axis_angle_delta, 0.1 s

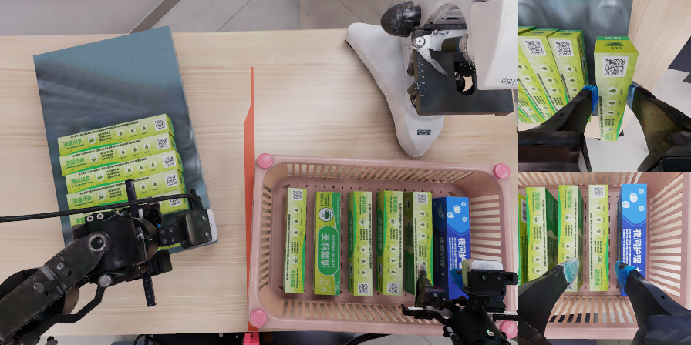R 200 -310 104, 56 -4 -83, -7 -100 0, 46. L 268 139 151, -2 3 -100, -98 -21 2, 27. Camera 292 -18 714, 13 -1 -99, -3 -100 0

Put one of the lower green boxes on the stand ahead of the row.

right position: 0.1 -0.1 -0.4; rotation: -0.63 -0.22 0.75 0.3; gripper: 4.5
left position: -0.3 0.6 -0.8; rotation: 0.80 -0.30 -0.51 1.8; gripper: 0.0
